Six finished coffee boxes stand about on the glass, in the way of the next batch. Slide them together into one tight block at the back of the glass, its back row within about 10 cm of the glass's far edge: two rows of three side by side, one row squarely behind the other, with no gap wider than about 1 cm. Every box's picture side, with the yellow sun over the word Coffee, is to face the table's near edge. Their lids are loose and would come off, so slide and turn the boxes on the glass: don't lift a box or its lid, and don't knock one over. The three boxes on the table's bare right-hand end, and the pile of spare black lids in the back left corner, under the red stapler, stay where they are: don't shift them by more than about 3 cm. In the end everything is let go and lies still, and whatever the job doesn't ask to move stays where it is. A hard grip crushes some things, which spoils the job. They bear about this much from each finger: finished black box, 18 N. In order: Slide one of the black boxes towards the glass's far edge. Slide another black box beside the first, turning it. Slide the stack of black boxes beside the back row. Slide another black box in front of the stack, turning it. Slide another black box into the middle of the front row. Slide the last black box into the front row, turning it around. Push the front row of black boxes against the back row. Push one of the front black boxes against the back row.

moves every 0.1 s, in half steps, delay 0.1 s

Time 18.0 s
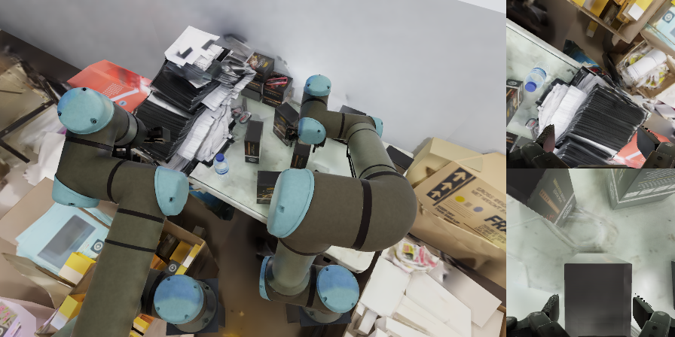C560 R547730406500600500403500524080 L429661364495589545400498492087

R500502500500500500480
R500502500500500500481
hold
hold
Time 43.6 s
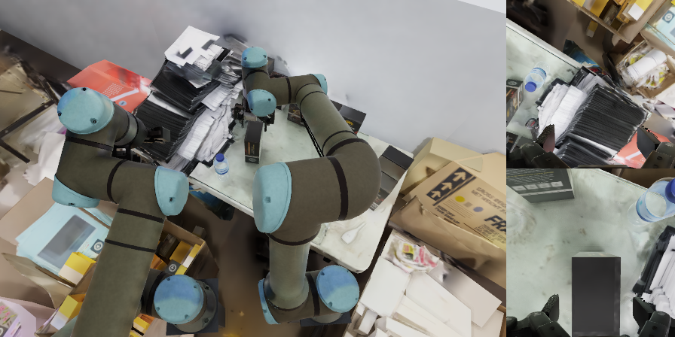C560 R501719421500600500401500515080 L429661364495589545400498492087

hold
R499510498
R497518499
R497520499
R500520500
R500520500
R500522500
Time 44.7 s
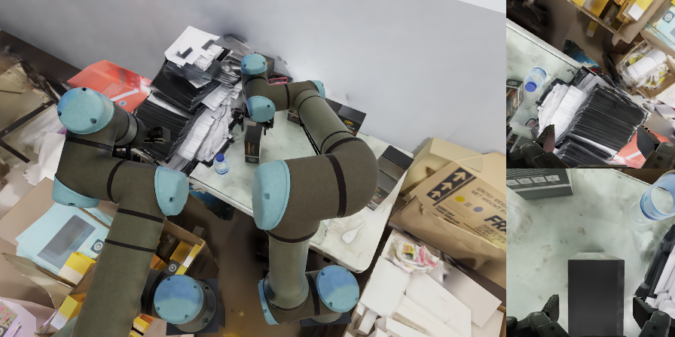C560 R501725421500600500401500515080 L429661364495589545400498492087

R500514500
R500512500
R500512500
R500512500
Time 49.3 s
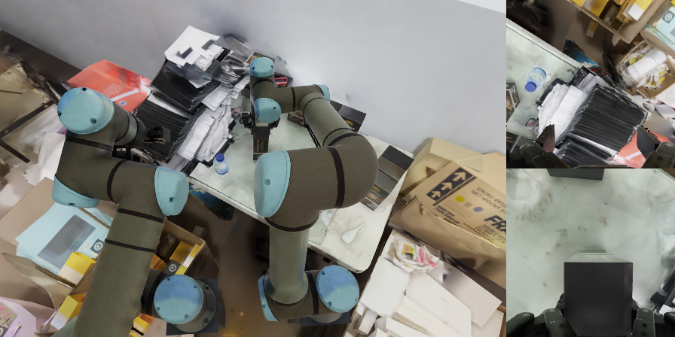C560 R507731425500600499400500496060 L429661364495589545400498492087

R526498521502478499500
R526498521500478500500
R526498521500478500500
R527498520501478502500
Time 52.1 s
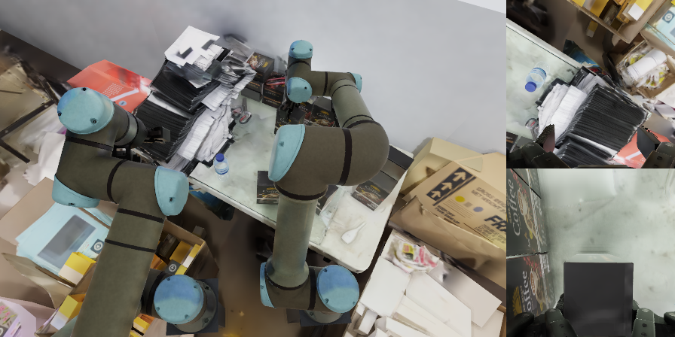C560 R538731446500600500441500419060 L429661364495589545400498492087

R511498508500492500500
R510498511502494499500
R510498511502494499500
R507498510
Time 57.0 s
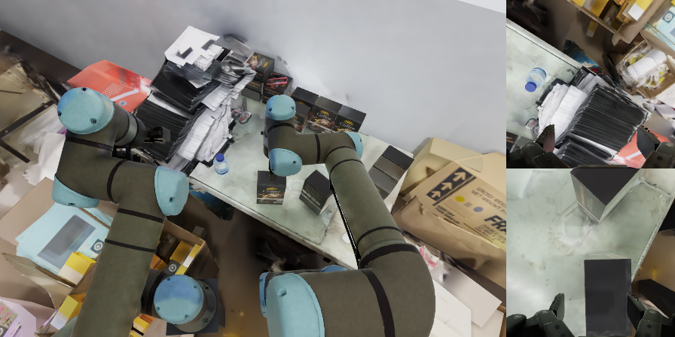C560 R518718372500600500495500400070 L429661364495589545400498492087

R498504492
hold
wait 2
R499510498500500500510
R499518498500500500510
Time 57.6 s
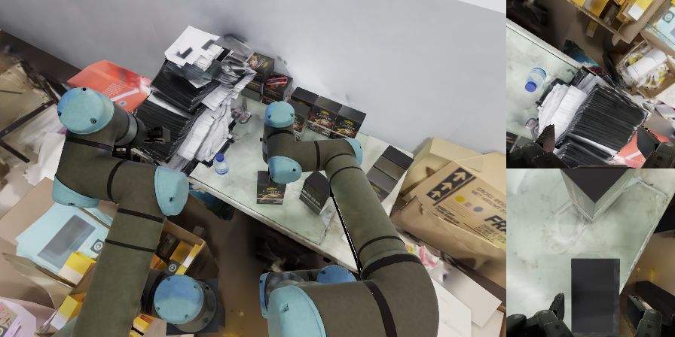C560 R517719369500600500497500400070 L429661364495589545400498492087

R498520501500500500509
R498520501
R498518501
R499518498
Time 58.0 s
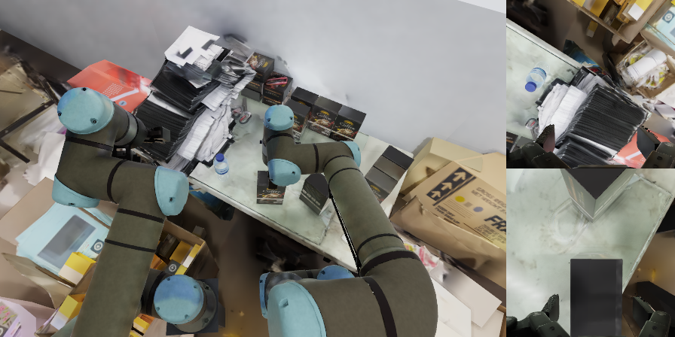C560 R517722370500600500497500400080 L429661364495589545400498492087

R500516500
R500516500
R500514500
R500512500
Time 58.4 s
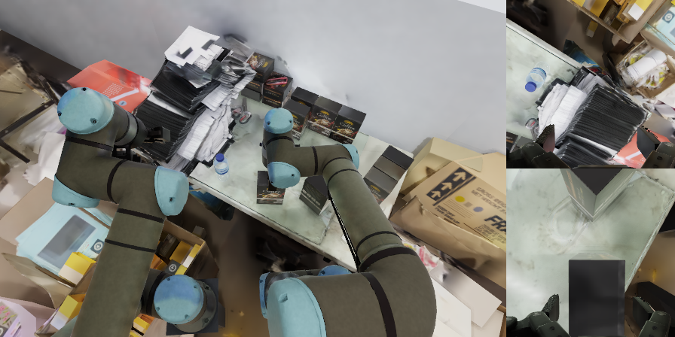C560 R517725369500600500497500400080 L429661364495589545400498492087

R500512500
R500512500
R499510498
R500508500
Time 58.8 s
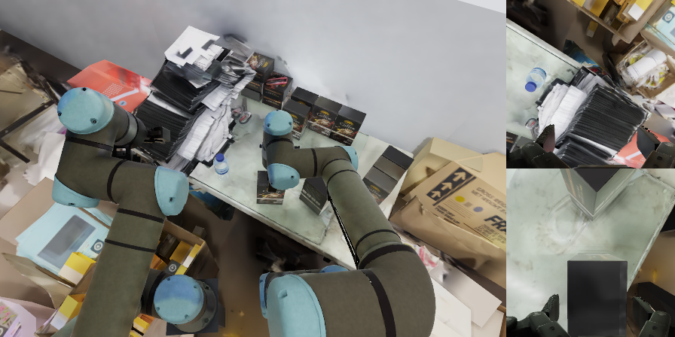C560 R517727369500600500497500400080 L429661364495589545400498492087

R500508500
R500508500
R500506500
R500506500
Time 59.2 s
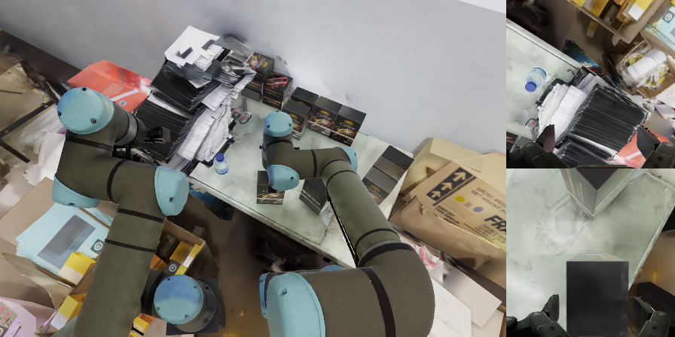C560 R517728369500600500497500400080 L429661364495589545400498492087

R500506500
R500508500
R500508500
R500508500
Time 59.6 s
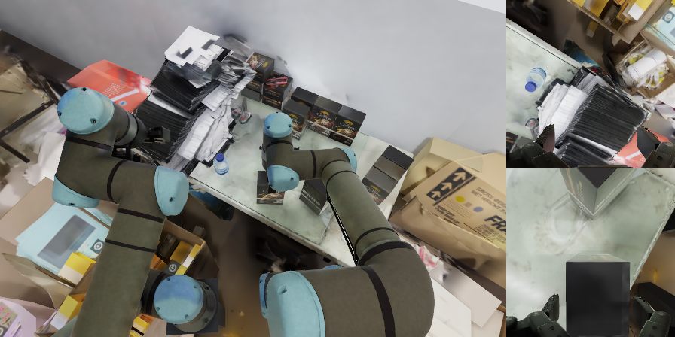C560 R517729369500600500497500400080 L429661364495589545400498492087

R500506500
R500506500
R500506500
R499506498
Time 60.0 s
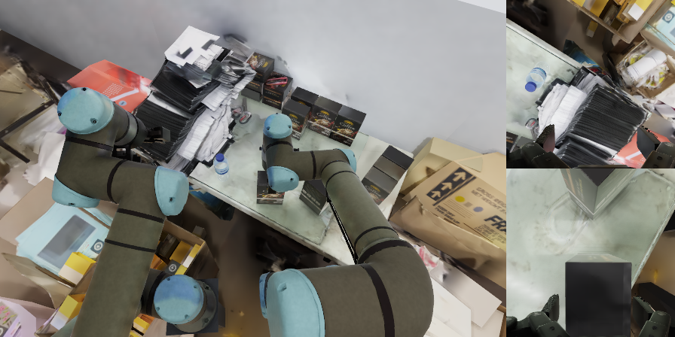C560 R517730369500600500497500400080 L429661364495589545400498492087

hold
hold
hold
hold
R500500500500500500480
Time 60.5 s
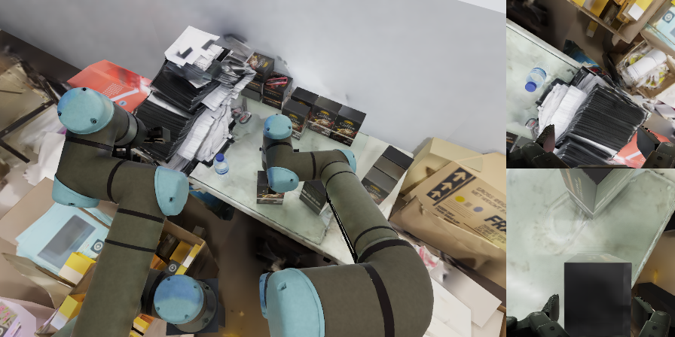C560 R517731369500600500497500400080 L429661364495589545400498492087

R500500500500500500480
R500500500500500500481
hold
hold
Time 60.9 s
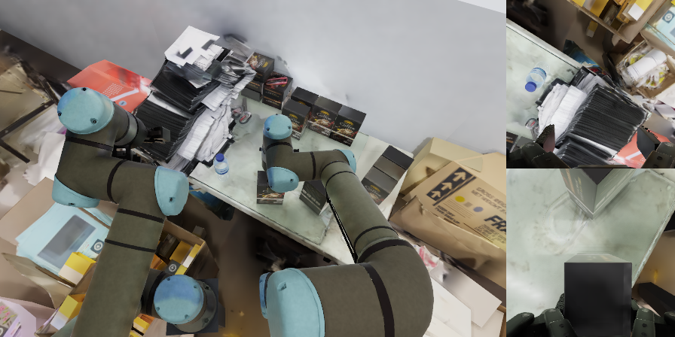C560 R517731369500600500497500400060 L429661364495589545400498492087

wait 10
R509500509
R515500517500504500500
R521498525
R521498525500506500500
R522498527500506500500
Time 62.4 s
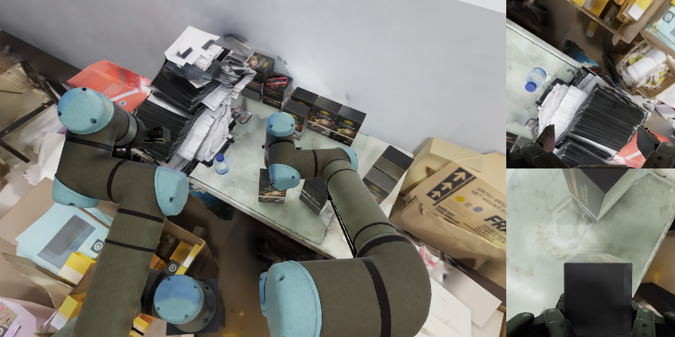C560 R519731372500600500495500400060 L429661364495589545400498492087

R522498527500506500500
R522498527501506502500
R522498527
R521498525500506500500
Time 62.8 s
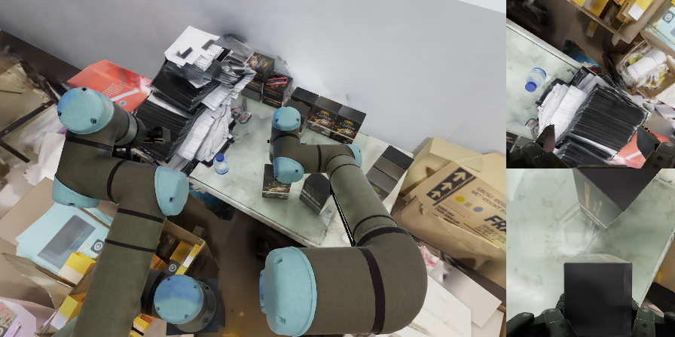C560 R523731376500600500492500400060 L429661364495589545400498492087

R521498525
R521498525500506500500
R522498527500506500500
R522498527503506501500
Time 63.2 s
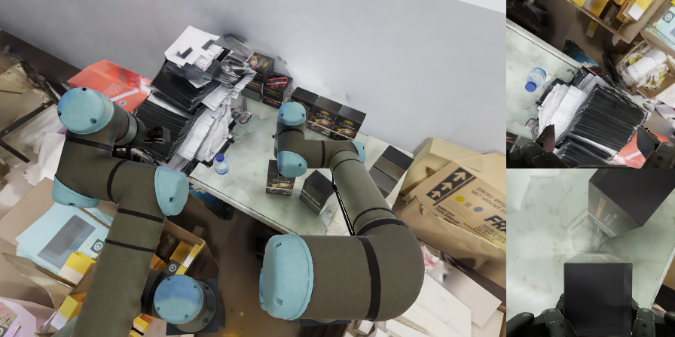C560 R527731381500600499488499401060 L429661364495589545400498492087

R522498527502506499500
R523498525500506500500
R521498525
R523498525500506500500
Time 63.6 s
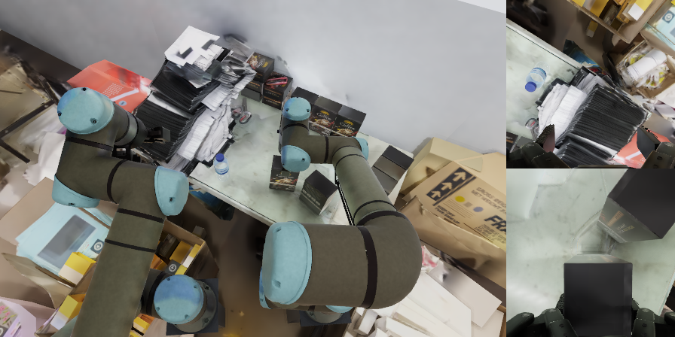C560 R531731385500600500484500401060 L429661364495589545400498492087

R521498525
R522498527502506499500
R522498527500506500500
R522498527500506500500
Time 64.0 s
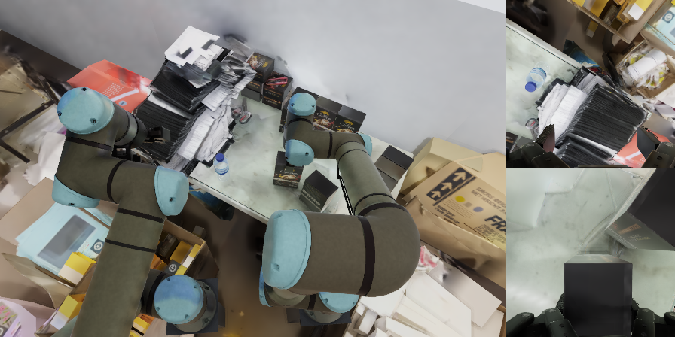C560 R535731389500600500481500402060 L429661364495589545400498492087

R521498525501506502500
R521498525
R522498527500506500500
R522498527500506500500
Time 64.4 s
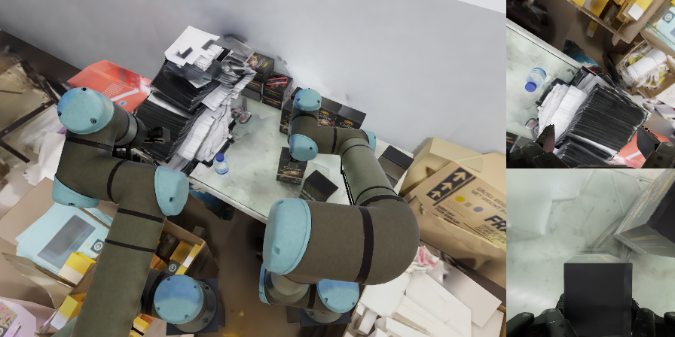C560 R538731394500600500478500402060 L429661364495589545400498492087

R523498525500506500500
R523498525502506499500
R522498527
R522498527500506500500
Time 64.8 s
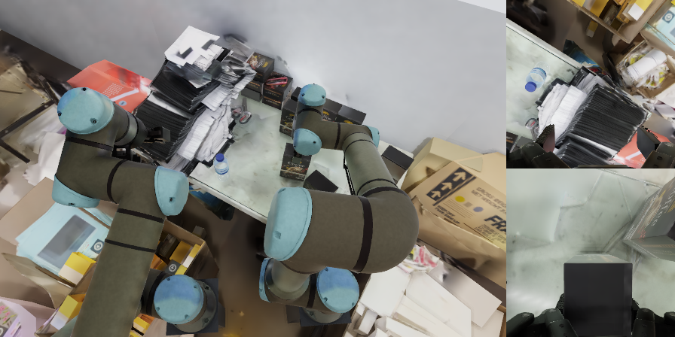C560 R542731397500600500475500403060 L429661364495589545400498492087

R524498526500506500500
R523498525500506500500
R523498525500506500500
R522498527
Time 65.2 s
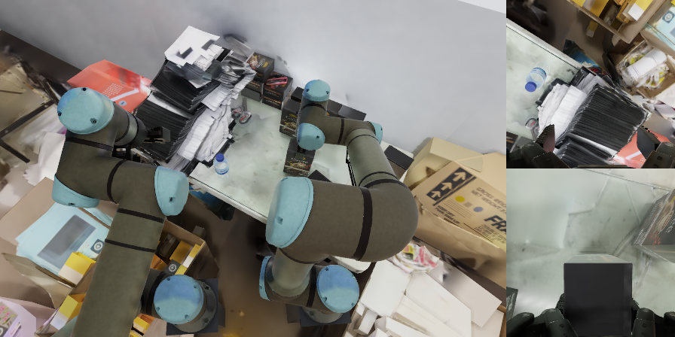C560 R546731402500600500471500404060 L429661364495589545400498492087

R522498527500506500500
R521500525500506500500
R523498525500508500500
R523498525
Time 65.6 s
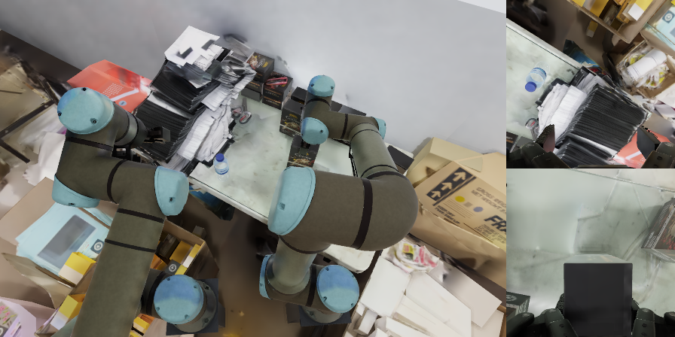C560 R550731407500600499468499405060 L429661364495589545400498492087

R521498525502506499500
R521500525
R522498527500506500500
R524498526500506500500
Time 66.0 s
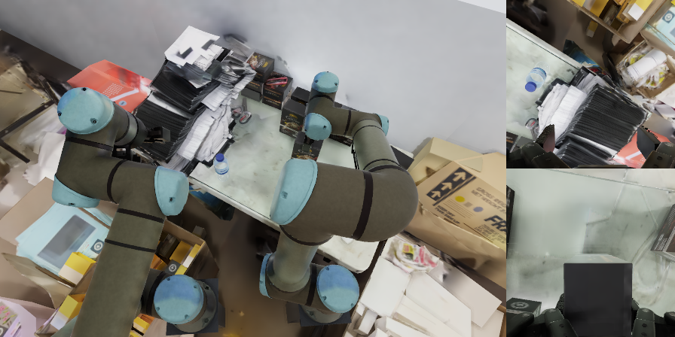C560 R553731410500600500465500406060 L429661364495589545400498492087

R522498527500506500500
R521500525500506500500
R522498527500506500500
R523498525500506500500
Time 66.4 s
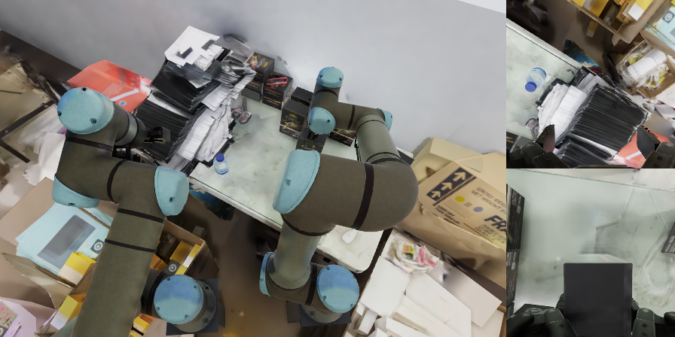C560 R557731415500600500462500407060 L429661364495589545400498492087

R521498525501506502500
R522498527500506500500
R519498526500506500500
R518498529500506500500
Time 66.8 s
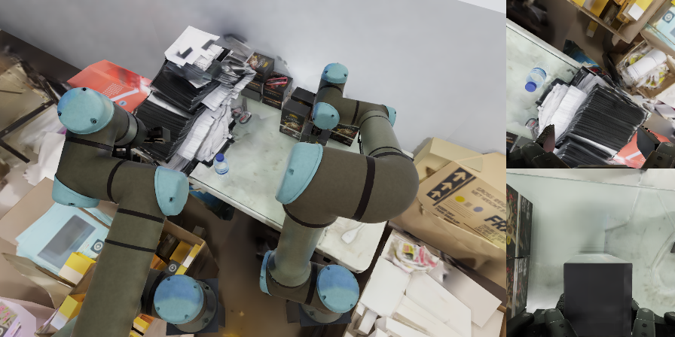C560 R561731420500600500458500409060 L429661364495589545400498492087

R518500529
R516500530500506500500
R516498528
R511498519
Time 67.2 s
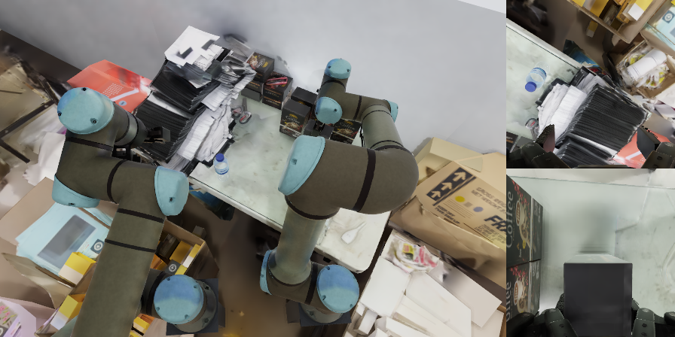C560 R564731425500600499455499411060 L429661364495589545400498492087

R510498517500502500500
R509500518
R509498520500504500500
R507500519
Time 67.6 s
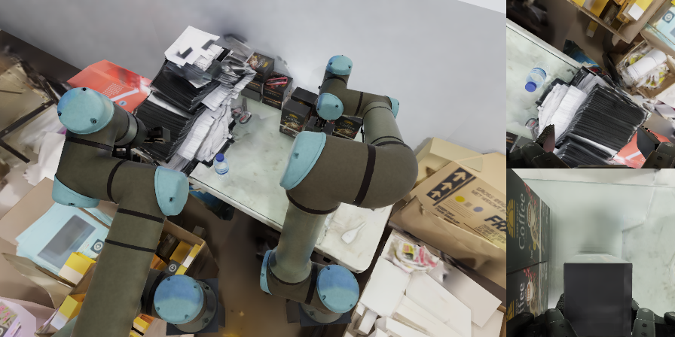C560 R565731428500600499454499411060 L429661364495589545400498492087

R506498517
R504498518502502499500
R503498516
R503498516
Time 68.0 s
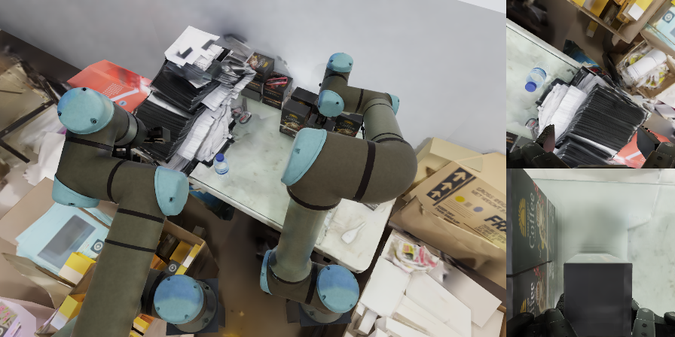C560 R566731431500600500453500412060 L429661364495589545400498492087

R502498514
R502498513
R501500511500502500500
R501500511
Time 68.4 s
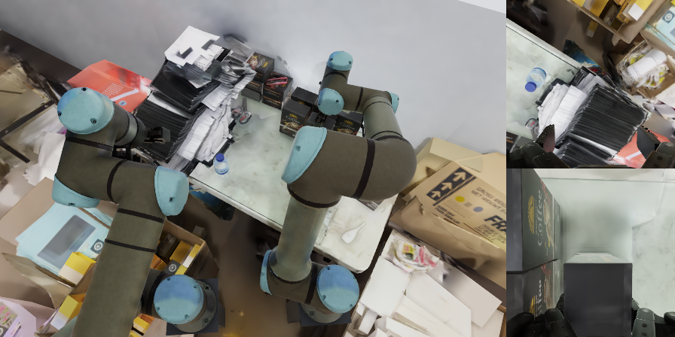C560 R567731433500600500452500412060 L429661364495589545400498492087

R500500509
R500498509
R499498507
R499498507
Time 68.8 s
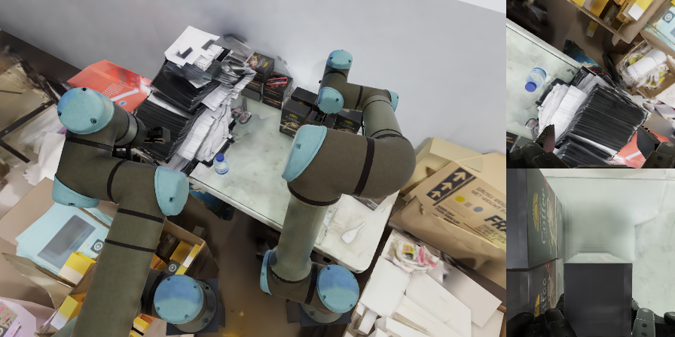C560 R567731435500600500452500413060 L429661364495589545400498492087

R499498507
R499498507
R499500507
R499500507
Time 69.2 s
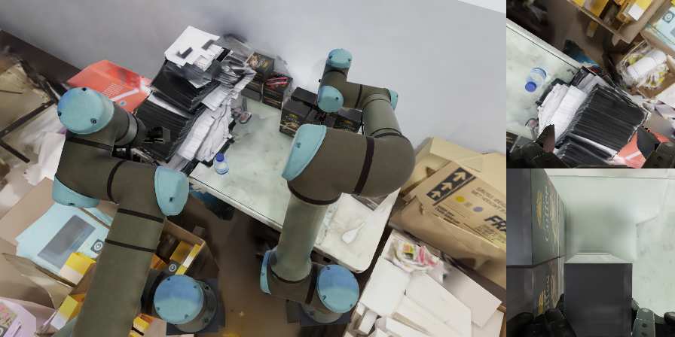C560 R566731436500600500452500413060 L429661364495589545400498492087

R501498506
R501498506
R499498507
R499500507
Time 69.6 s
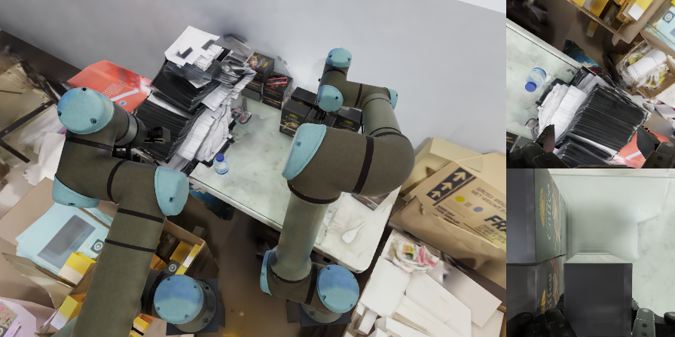C560 R566731437500600500452500413060 L429661364495589545400498492087

R499498507
R500500504
R500498504
hold
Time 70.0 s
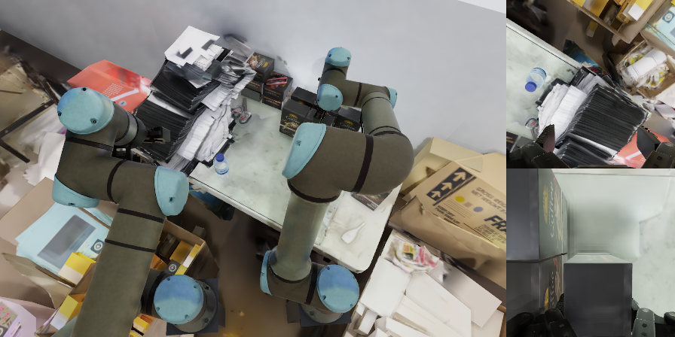C560 R566731438500600500452500413060 L429661364495589545400498492087

hold
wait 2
R500498500500500500510
R499498498500500500510
R499490498500500500509
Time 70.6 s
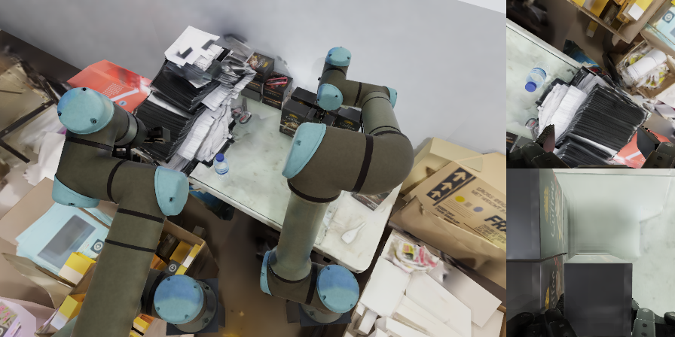C560 R566731438500600500452500413065 L429661364495589545400498492087

R499484498
R499462498
R500448500
R500430500
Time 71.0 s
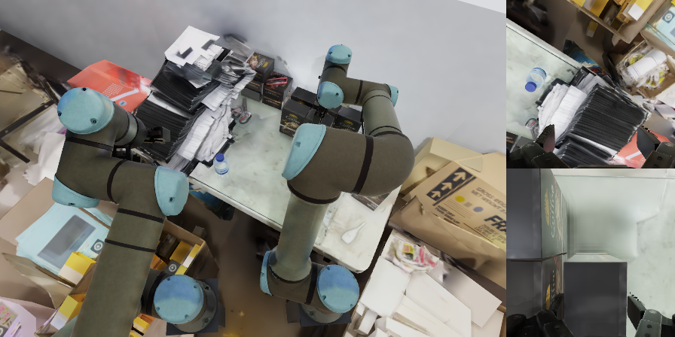C560 R566729438500600500452500413070 L429661364495589545400498492087

R500428500
R500450500
R500478500
hold
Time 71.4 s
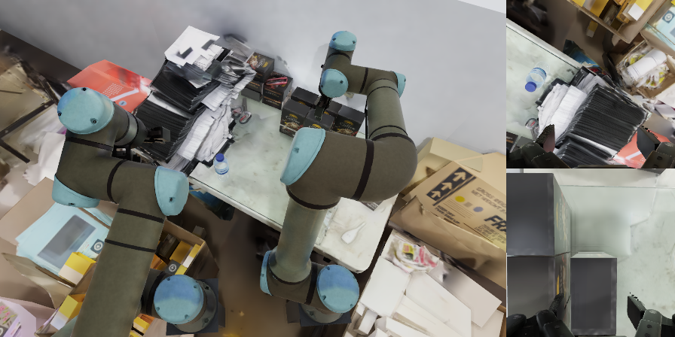C560 R566717438500600500452500413070 L429661364495589545400498492087

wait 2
R501496497500498500500
R501496493500492500500
R500496487500488500500
R501496484500484500500
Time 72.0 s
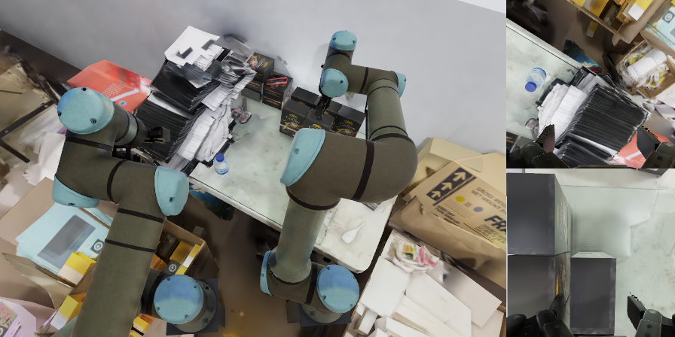C560 R566717437500600500454500411070 L429661364495589545400498492087

R502494481500480500500
R503492479500474500500
R502492472500470500500
R501492471500468500500
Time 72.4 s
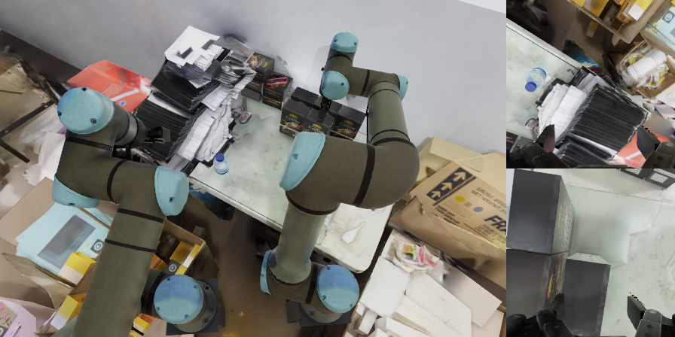C560 R566715433500600500467500406070 L429661364495589545400498492087

R502492468500466500500
R502490466500462500500
R503490463500460500500
R501492460498456501500
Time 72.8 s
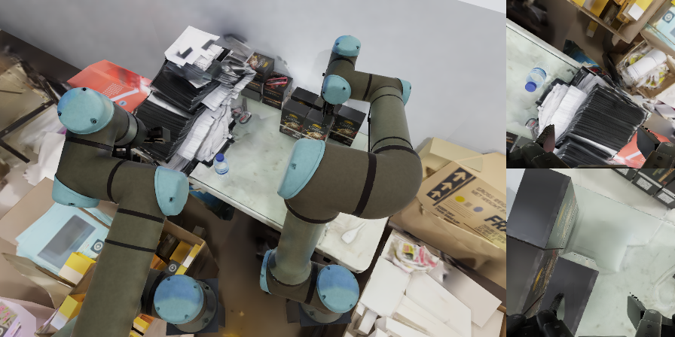C560 R566714428501600500489500401070 L429661364495589545400498492087

R502492457498454501500
R501492455500452500500
R500492453500450500500
R500494453500448500500
